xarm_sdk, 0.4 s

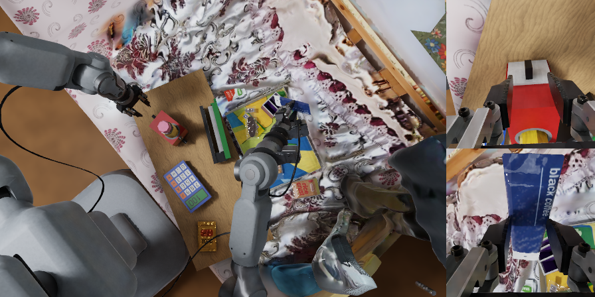R 704 -32 275, 70 24 -67, -24 -80 -55, 35. L 340 267 198, 7 -30 -95, 98 21 0, 34. Camera 438 -45 1390, 2 5 -100, 78 -63 -1
right.set_servo_cartesian([704.4, -32.3, 275.3, -140.6, -30.3, -39.5])
right.set_gripper_position(298)
left.set_servo_cartesian([340.4, 267.0, 198.2, 179.8, 18.2, 102.2])
left.set_gripper_position(285)

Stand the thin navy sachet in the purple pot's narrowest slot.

right.set_servo_cartesian([709.9, 1.6, 274.9, -148.3, -46.1, -27.8])
right.set_gripper_position(236)
left.set_servo_cartesian([340.4, 267.1, 198.2, 179.8, 18.2, 102.2])
